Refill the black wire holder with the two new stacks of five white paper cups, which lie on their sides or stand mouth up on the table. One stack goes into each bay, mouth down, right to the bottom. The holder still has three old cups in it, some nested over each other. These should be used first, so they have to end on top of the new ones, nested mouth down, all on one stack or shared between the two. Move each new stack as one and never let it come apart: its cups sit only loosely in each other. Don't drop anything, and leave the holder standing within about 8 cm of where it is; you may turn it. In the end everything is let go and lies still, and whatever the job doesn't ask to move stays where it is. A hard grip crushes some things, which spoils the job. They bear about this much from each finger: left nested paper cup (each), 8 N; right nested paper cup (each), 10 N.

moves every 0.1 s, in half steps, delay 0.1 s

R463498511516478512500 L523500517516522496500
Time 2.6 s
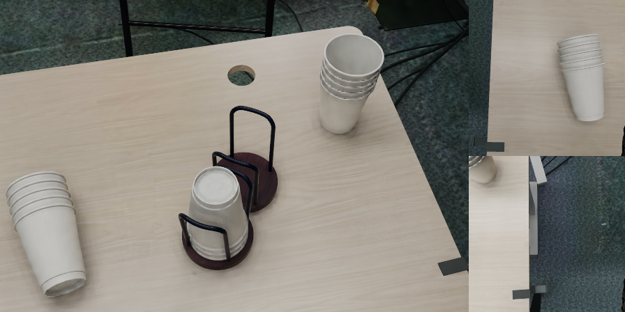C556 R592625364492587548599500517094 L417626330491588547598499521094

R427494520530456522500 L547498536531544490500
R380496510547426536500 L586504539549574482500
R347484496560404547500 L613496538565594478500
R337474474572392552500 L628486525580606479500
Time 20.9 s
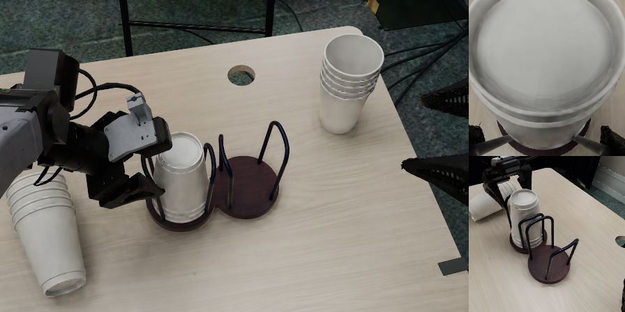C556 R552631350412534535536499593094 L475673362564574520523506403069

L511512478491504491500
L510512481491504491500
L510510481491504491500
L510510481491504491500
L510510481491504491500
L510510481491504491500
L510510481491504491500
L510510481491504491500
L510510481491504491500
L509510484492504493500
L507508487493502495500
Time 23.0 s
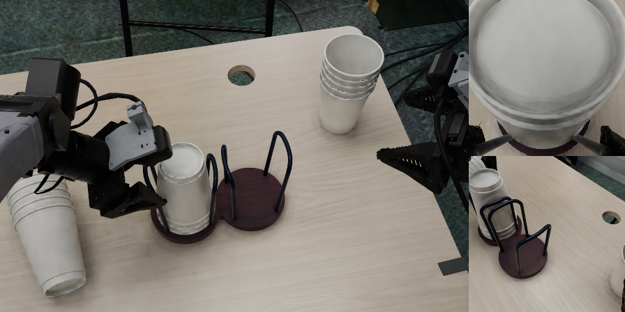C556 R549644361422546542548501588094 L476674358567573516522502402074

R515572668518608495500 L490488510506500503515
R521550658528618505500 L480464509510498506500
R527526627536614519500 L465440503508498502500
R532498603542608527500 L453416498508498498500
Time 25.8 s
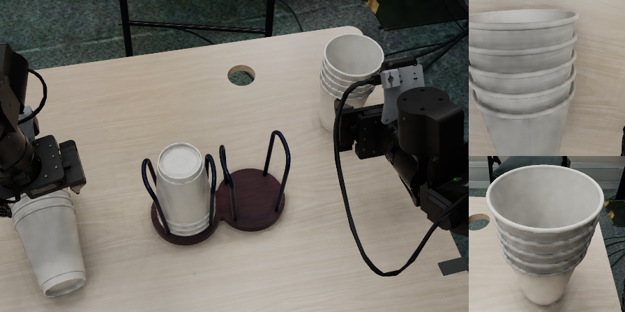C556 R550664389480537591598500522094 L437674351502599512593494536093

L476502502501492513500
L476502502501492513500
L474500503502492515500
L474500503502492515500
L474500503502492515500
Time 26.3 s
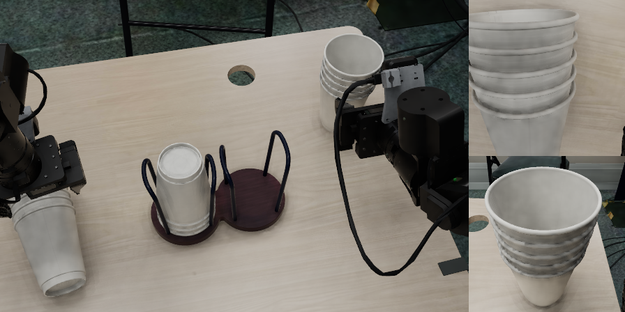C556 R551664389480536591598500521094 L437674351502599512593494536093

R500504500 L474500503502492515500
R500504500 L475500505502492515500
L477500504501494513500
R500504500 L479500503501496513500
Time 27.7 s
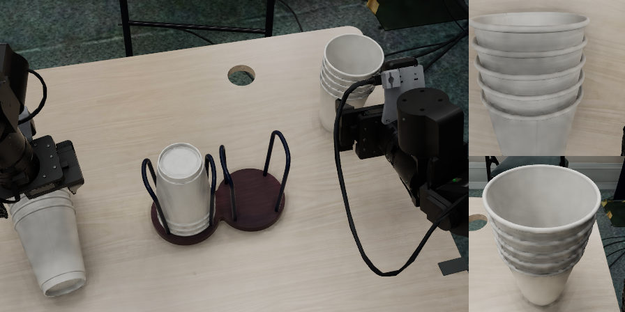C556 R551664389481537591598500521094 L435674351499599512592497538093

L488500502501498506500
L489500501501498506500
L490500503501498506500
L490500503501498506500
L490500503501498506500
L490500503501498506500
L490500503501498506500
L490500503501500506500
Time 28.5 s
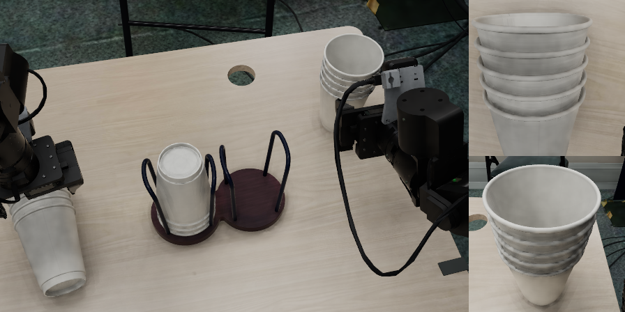C556 R551664389481537591598500521094 L435674351498599512592498538093

L493500504
L497500502
hold
hold
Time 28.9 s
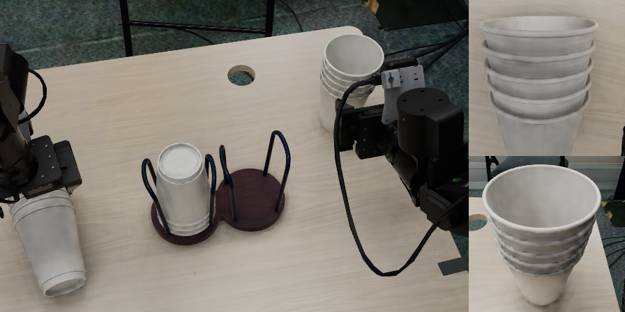C556 R551664389481537591598500521094 L434674351496599512592499539093

hold
R493496524504500500500 L491522505500500504500
R486492549509498500500 L483544507501498506500
R481498565509498500500 L483562507501500506500
R482486574511498503500 L483566510
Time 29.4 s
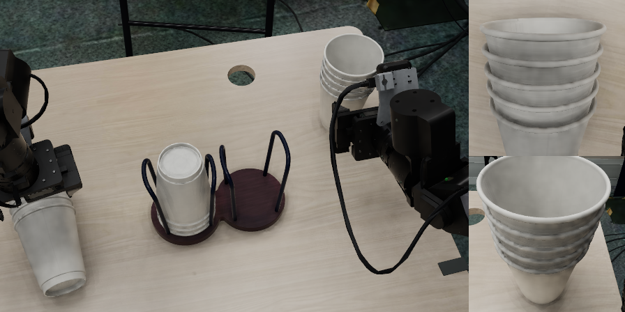C556 R550669392482539590598498520094 L433677351494599512592501539093

R480478575514496504500 L485568515
R478480572512496505500 L486568519
R477484570511496503500 L490562519
R478488567511496503500 L490556519
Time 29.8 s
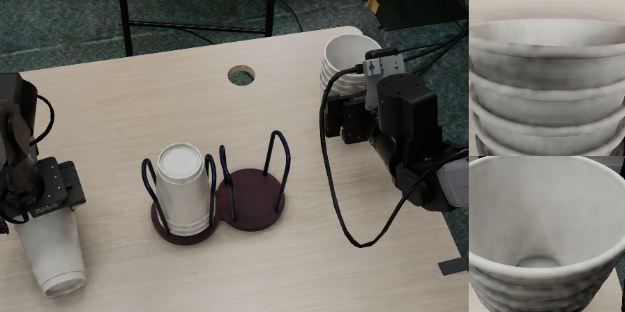C556 R548672402483538591598498520094 L432687351493599512592502540093

R482484558509496504500 L492538514
R486482549509496504500 L491526509
R490476535508496502500 L492516507
R489474526508496502500 L493514504
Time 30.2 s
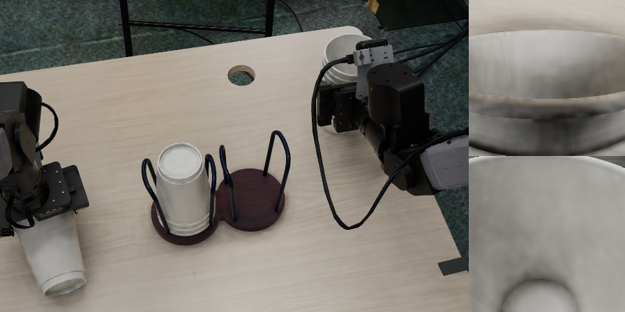C556 R547674408482537591598498520094 L432691353493599514592501540093

R492474518508496502500 L499508498497502499500
R493476516508496502500 L506504494497502495500
R495484507504498503500 L506504494
R499492498498498501500 L504504495
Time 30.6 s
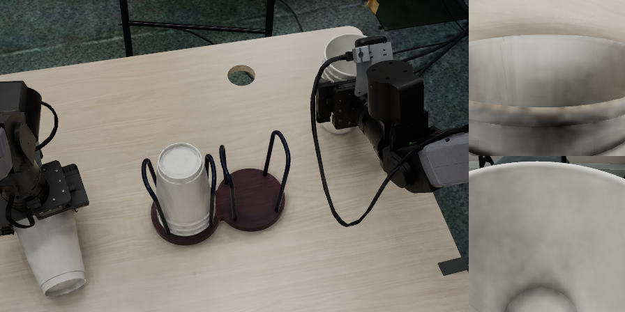C556 R546674409481536591598499520094 L432691353493599514592501540093

R499494498 L504504495
R499494498 L504504495
R499494498 L504504495
R499494498 L504504495
R499494498 L504504495
R499494498 L503504496
R500492500 L503504498
R500490500 L503504498
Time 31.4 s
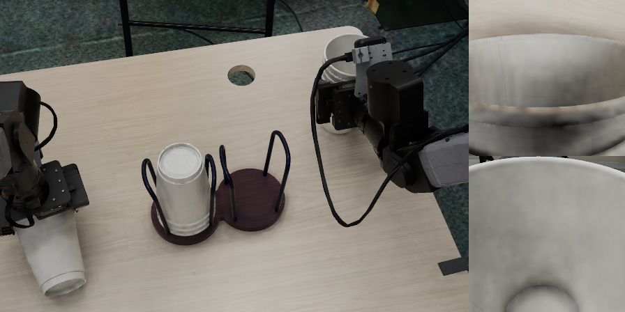C556 R546674409481537591598499521094 L432691353494599514592500540093

R500490500
R500488500
R500488500
R501488502
R500488500
R500488500
R501488502
R498472505502498503500
R499456510505498504500
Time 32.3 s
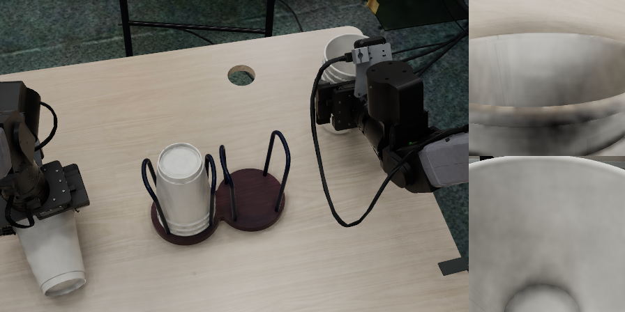C556 R546675409481538591598499521094 L432691353494599514592500539093

R499454510506498506500
R498450513507498505500
R497466506506500503500
R498486501503500501500
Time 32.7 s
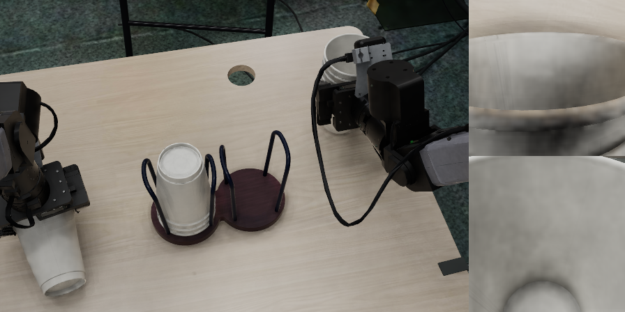C556 R546675409480539590598499522094 L433691353494599514592500539093

R498486501
R498486501
R498486501
R498486501
R498486501
R498486501
R498486501
R498486501
R499486503
R501488502
R499490503
R498494501
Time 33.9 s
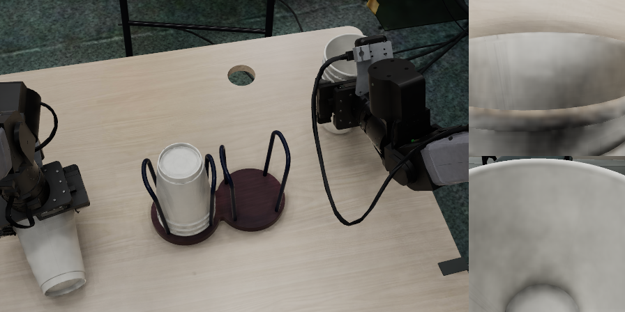C556 R546674409480538590598499522094 L433691353494599514592500539093

R498494501
R499494503
R499494503
R499494503
R498494501
R498494501
R498494501
R499494503
R499494503
R499494503501500502492 L498500501500500500492
R499494503501500502492 L498500501500500500492
R499494503501500502495 L498498501500500500495
R499494503
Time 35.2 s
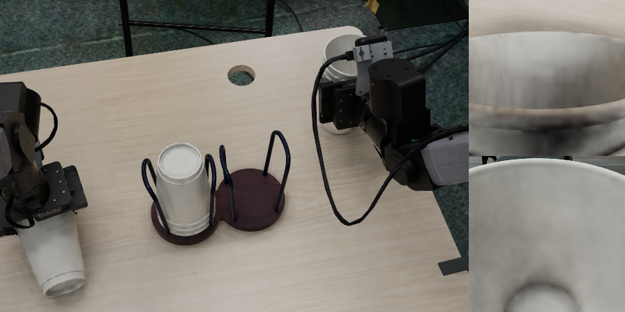C556 R546674409480539590598499522088 L432691353494599514592500539087

R499494503
R499494503
R499494503
R499494503
R499494503
R499494503
R499496503
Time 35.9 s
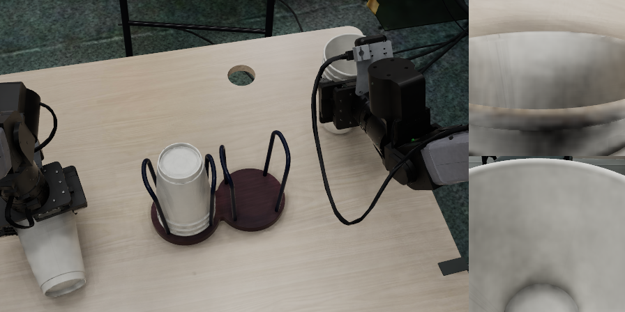C556 R546674409480539590598499522087 L432692353495599514592500539087

R499494503
R498496501
R498496501
R498494501
R498494501
R498496501
R498496501
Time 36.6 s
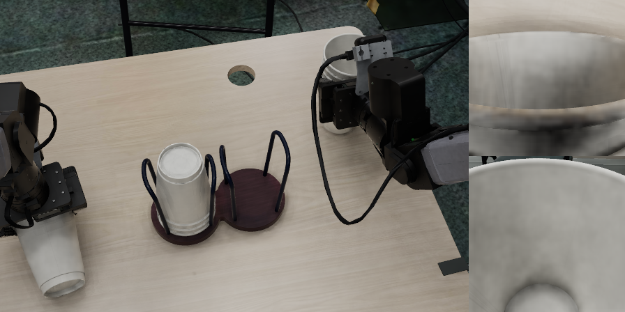C556 R546674409480539590598499522087 L432692353495599513592500539087

R499494503
R506474503503506501500 L496470505509492504500
R515452506503512501500 L490442508515484506500
R511442503492522502500 L498426508518466508500
R504440500480530502500 L502410508524450510500
R511482491459544495500 L502418508524426510500
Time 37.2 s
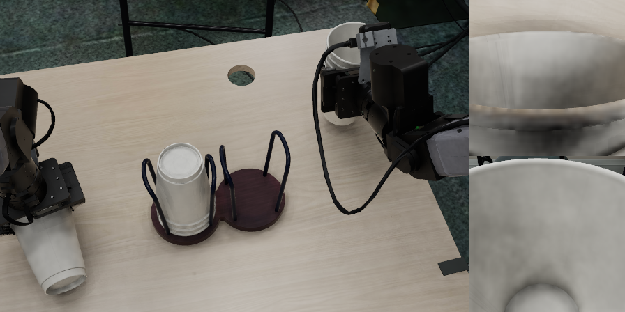C556 R547666410484540590598500517087 L432688353493599514589500546087

R514532476440552490500 L504434503519408505500
R530568458425560489500 L501474497508396502500
R544596451418566488500 L498504492500390500500
R546624434409568493500 L498520488495388498500
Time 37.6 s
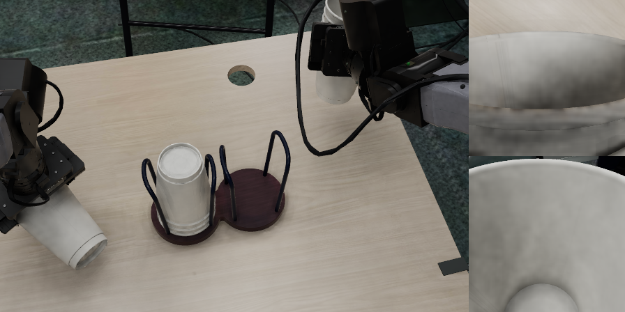C556 R544655412499554584600507496087 L433680355486598516564497577087

R541632418405566498500 L498526485494390497500
R546628406403570506500 L502522483496394493500
R552618400404574512500 L504520486500400491500
R550616397406574520500 L503534489501424493500
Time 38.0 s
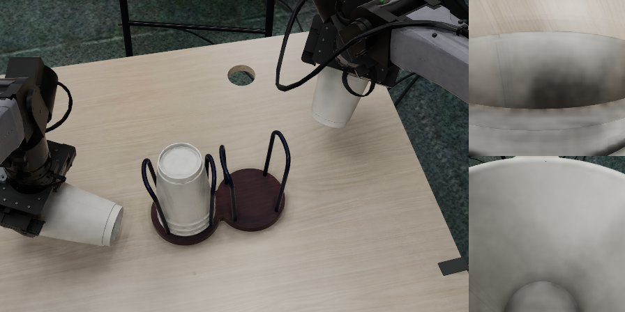C556 R546663407514581557593509465087 L433685354485599504518498598087

R551616394406576525500 L507548492501446493500
R542616394410574532500 L503542494502466495500
R527612400414574539500 L503534494503478496500
R512618411422570545500 L503522496502488499500
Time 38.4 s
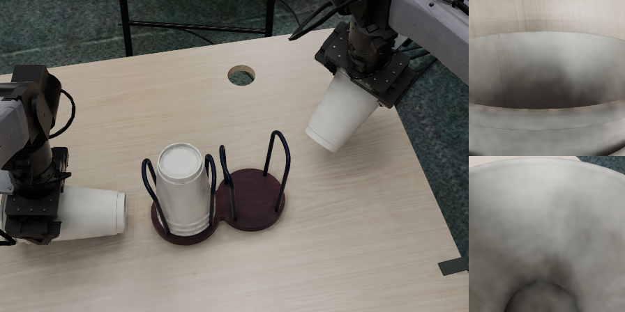C556 R551672399509597522573508433087 L433689353487599500493499600087

R501624427431568552500 L502516499502492499500
R495626437440554545500 L501516497502494499500
R491628443448544538500 L503514496
R484604459463526525500 L502508495500496500500
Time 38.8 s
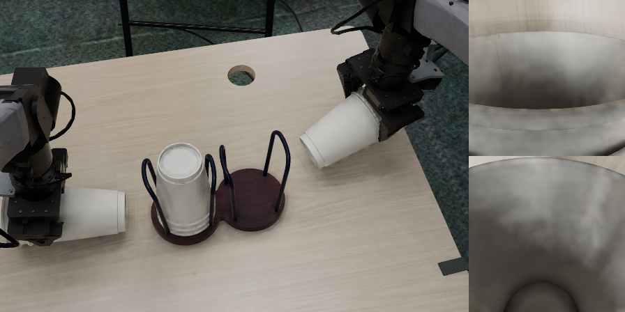C556 R554683393487599499547505412087 L433690354487599501491498600087

R485588465472516515500 L501504493497500502500
R490572469476508506500 L501504493
R499564469476504502500 L501504493
R503562464474504498500 L501502493
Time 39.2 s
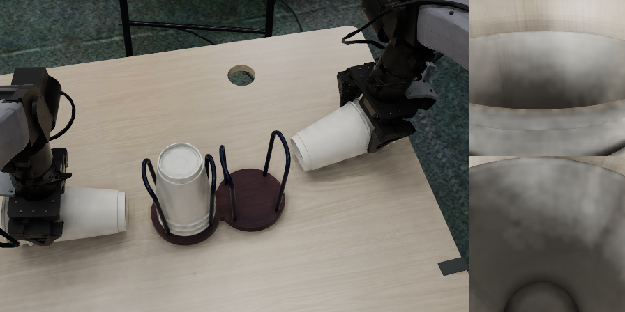C556 R551688393477597497540506408087 L433690354488599501491498600087

R506562462473502497500 L501502493
R505548468477502496500 L501502493
R502534474485500497500 L501502493
R502534474485500497500 L501502493
R502536474482500496500 L501502493
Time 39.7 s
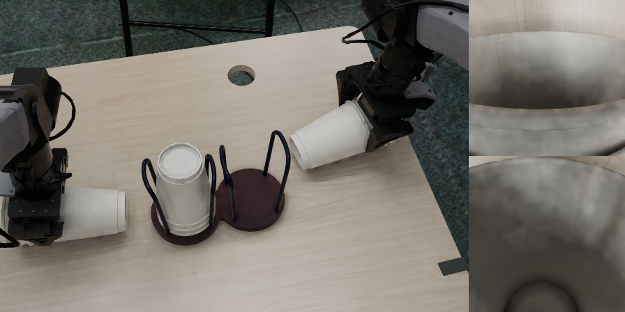C556 R551688393477597497539507408087 L433690354488599501491498600087

R502536471482500496500 L501502493
R504536470482500496500 L499502494
R504536470482500496500 L499502494
R504536470482500496500 L497502495
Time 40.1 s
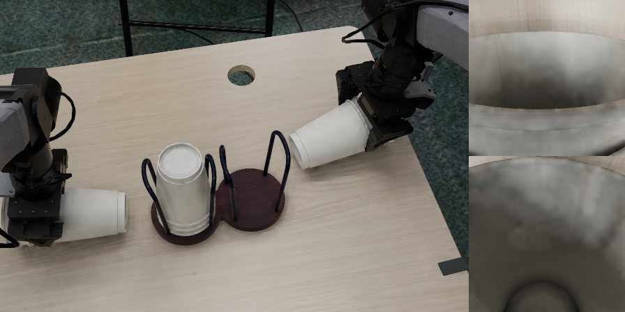C556 R551688393477597498539507408087 L433690353488599500491499600087

R504536470482500496500 L498502497
R504536470482500496500 L498502497
R505534472482500496500 L498502497
R505534472482500496500 L498502497
R506530474485500497500 L498502497
R504522475485500497500 L498502497
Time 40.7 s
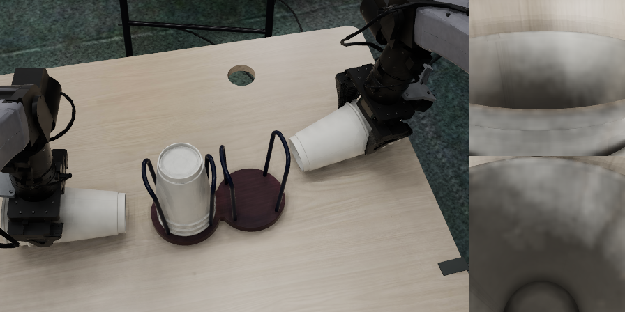C556 R551690393477597496539506408087 L433690353487599500491499600087

R504520475487500498500 L498502497
R504518475487500498500
R504520475487500498500
R503518476487500498500
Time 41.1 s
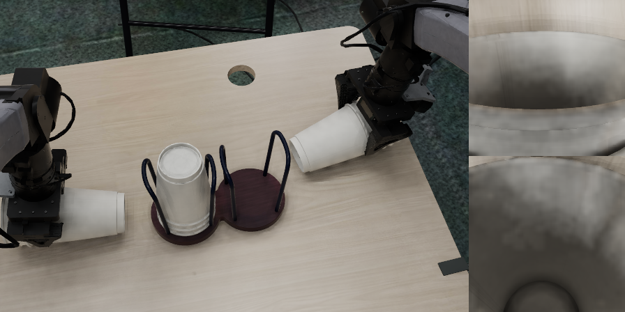C556 R551690393477597496539505408087 L433690353487599500490499600087

R504518477487500498500
R505518477487500498500
R505518477487500498500
R504518477487500498500
R503518476487500498500
R504518477487500498500
R505530479489500497500 L500498500500500500507
R506542483489500497500 L500498500500500500507
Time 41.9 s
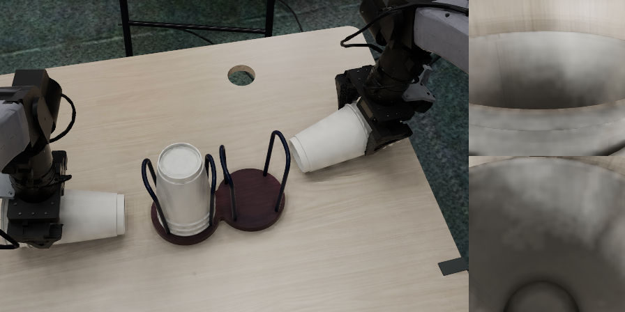C556 R551690393477597496539505408087 L433690353487599499490499600088

R506546483489500497500 L500498500500500500505
R506544485492500498500
R504542486492500498500
R504540486492500498500
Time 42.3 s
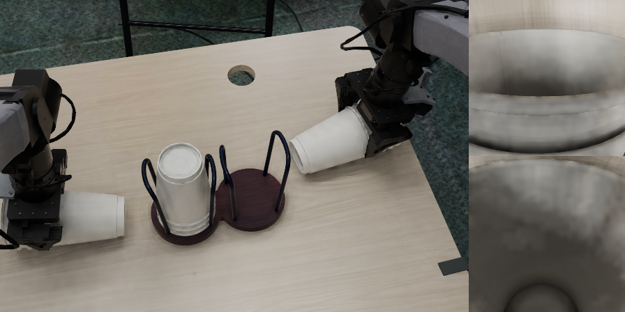C556 R551691392477597495539505408087 L433690353487599499490500600093

R504540486492500498508 L499476503504500500500
R504540486492500498507 L500454504510500501500
R504536486491500496505 L506434506510498501500
R503528489492500498500 L510416510512498500500
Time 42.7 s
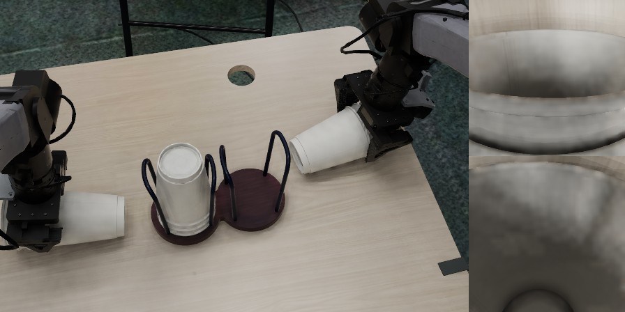C556 R551693392477597495539504408094 L433690352487599498490501600093

R503516489492500498500 L516396512514500501500
R504506486491500496500 L520390507512502500500
R507470492497498499500 L529390495509518513500
R512434498503498501500 L539392488506530524500
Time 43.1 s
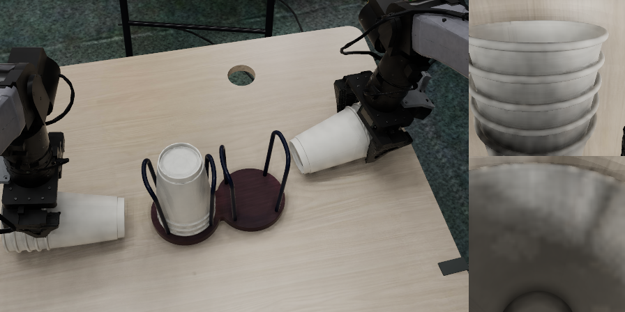C556 R551693392477597494539504408094 L435679353486599501490498600093

R514414497 L573390483512554539500
R516402491 L595384486519570551500
R523396487503492496500 L606384478526580559500
R529394482503486494500 L603388471529582561500
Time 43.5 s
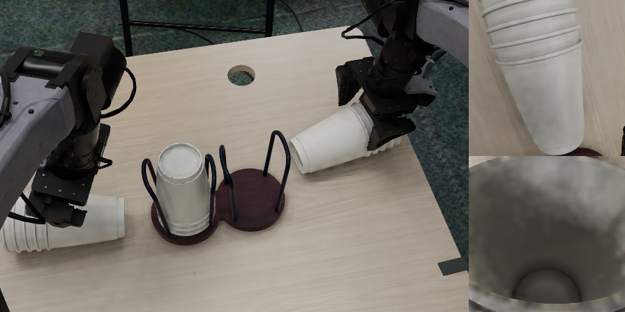C556 R551685394477597496539505408094 L450666350470595511520495598093

R530432479501464490500 L593386465537580562500
R530472476499442487500 L588388461540578560500
R528494476505416484500 L593398458549576555500
R522506478510396481500 L602404457557574549500
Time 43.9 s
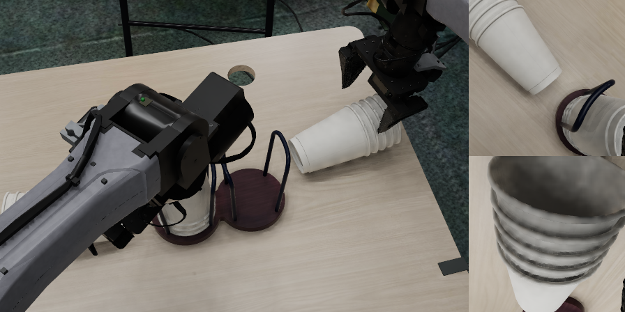C556 R552676394478597496553509416094 L471652342458580543563492577093

R520514482512386480500 L602418446563572543500
R520514487512380480500 L606424439568570536500
R516514491512378480500 L595426432570564528500
R517514493509378479500 L587422429570560519500
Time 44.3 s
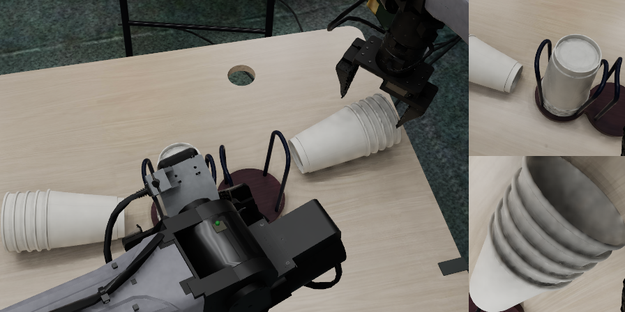C556 R554675393485599496587511452094 L489645329468557576591497540093

R517514493507378480500 L563426440561546507500
R518514492505378479500 L548430451553534500500
R519512494504378477500 L528442473538518495500
R518512495502378478500 L517456489528510493500
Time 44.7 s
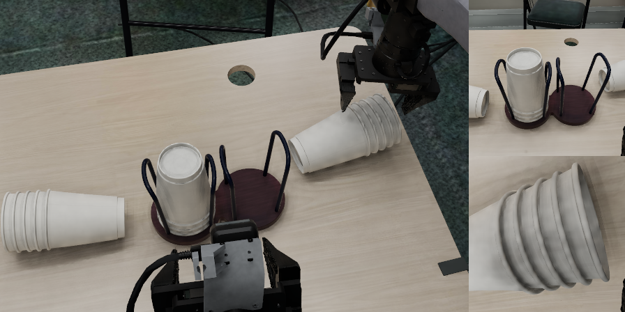C556 R556675393493600497600507505094 L499639317488534593599500513093

R516510496501378477500 L506466499518504492500
R516510496498378476500 L503470501513502491500
R516508496496376477500 L504470500512502489500
R517508498494376476500 L504474500509500488500
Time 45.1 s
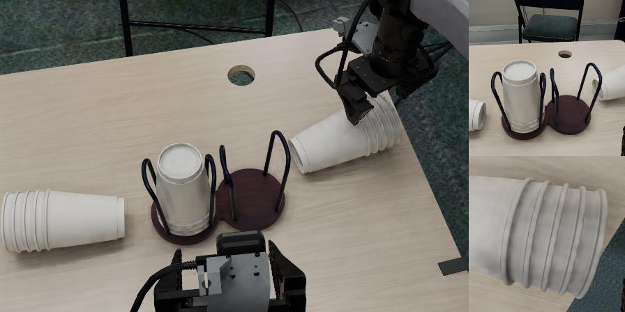C556 R557675393501600499582500557094 L500638316490528595599501510093

R517508498491378475500 L505480502505500493500
R517508498490378474500 L506486503500500496500
R516508496487378473500 L506486503
R516506496485378472500 L506486503
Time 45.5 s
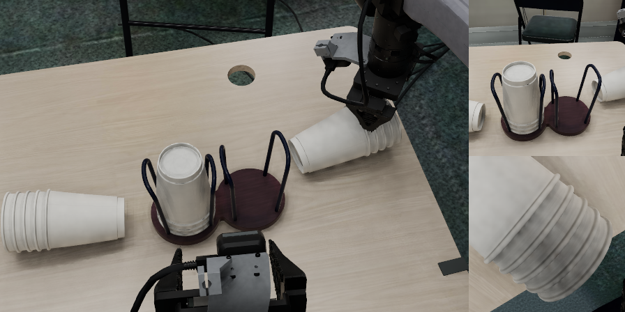C556 R558675394508600502539495592094 L500637316490528596599501510093

R516506496482382471500 L509486500
R517506498482384471500 L510486501
R515506494481404474500 L510486501
R514508492483424477500 L508486502
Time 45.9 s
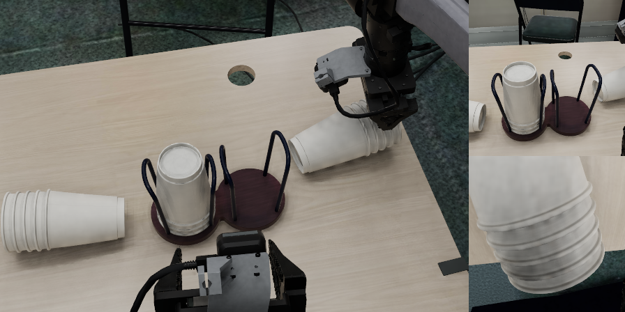C556 R559674395515599505487497599094 L500637316490528595599502510093

R511508491486450483500 L510486501
R510510490488468486500 L510486501
R509510491491480487500 L510486501
R508510489491486487500 L510488501
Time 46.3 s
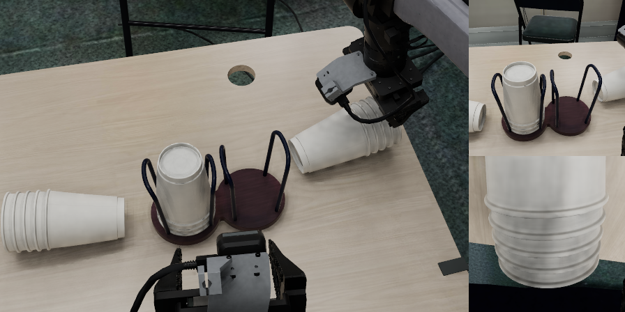C556 R559674395518598506465500594094 L500637316490528595599502510093

R503502496496492493500 L510488501
R495494503502494499500 L510486501
R497494502 L510488501
R497496502 L510486501
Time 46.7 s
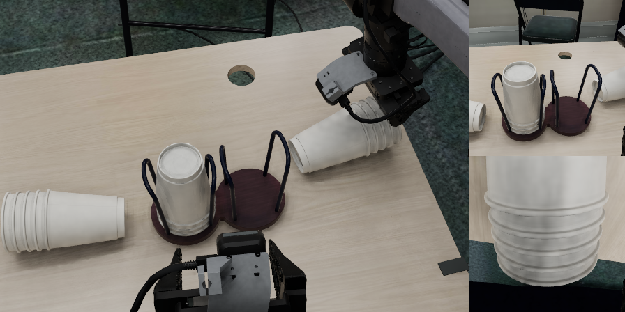C556 R559674396518598507464500593094 L500637316490528595599502510093

R499496503 L510488501
R499496503 L510486501
R498494501 L510488501
R499496503 L510488501
R499496503 L510488501
R498496501 L510488501
R499496503 L510488501
R499496503 L510488501
R499496503 L510486501
R498496501 L507488501
R498496501 L505492502
R499496503 L504496500
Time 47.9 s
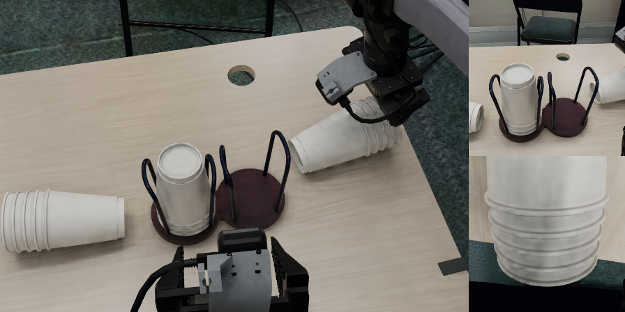C556 R559674396518598507464500593094 L501636316490528596599500510093

R498496501 L504496500
R499496503 L504496500
R499496503 L504496500
R498496501 L504496500
R498496501 L503498501
R499496503
R499496503
R512506505504494495500
R524518507507492492500
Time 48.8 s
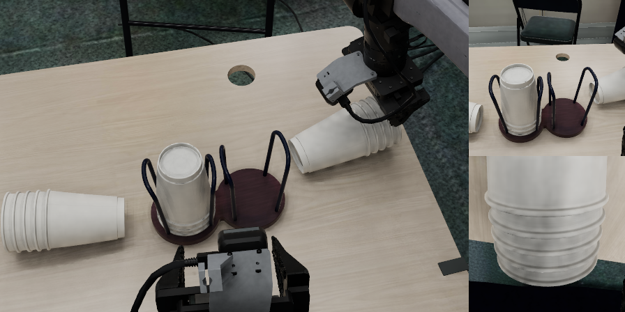C556 R559674396518598507463500593094 L501636316490528596599500510093

R528538510504492491500
R527540512507492492500
R525554516506494494500
R527578512501496493500
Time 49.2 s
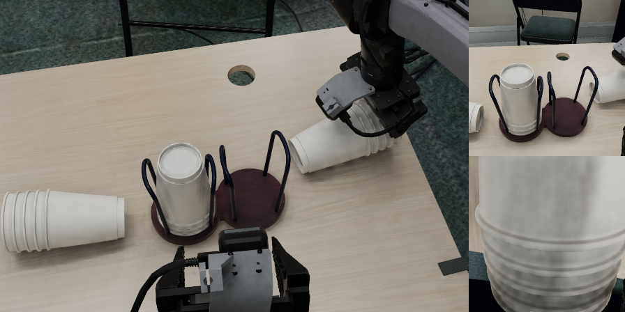C556 R561682395520598506460503592094 L501636316490528596600500510093

R526564511501498493500
R523550512502498495500
R518538508499498494500
R518530504499498494500
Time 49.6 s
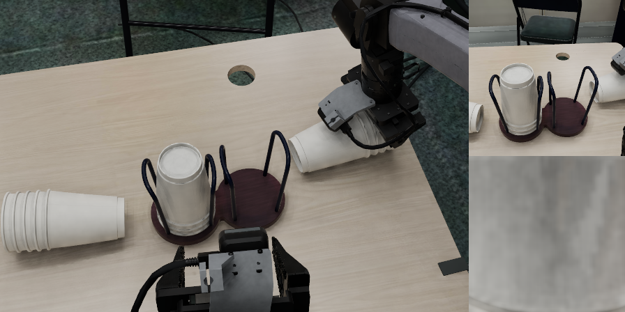C556 R562689396520598507460502592094 L501636316490528596600500510093

R518526499496498493500
R519526497495498491500
R511512499498500497500
R503500501501502502500
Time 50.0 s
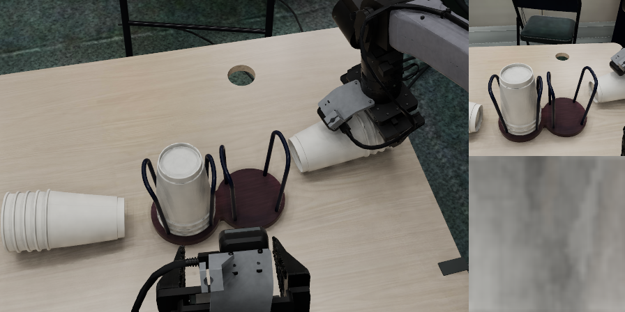C556 R562690397520598509460500592094 L501636316491528596600500510093

hold
hold
R504500500
R504500500
R504500500
R504500500
R504500500
R504500500
R504500500
R504500500
R504500500
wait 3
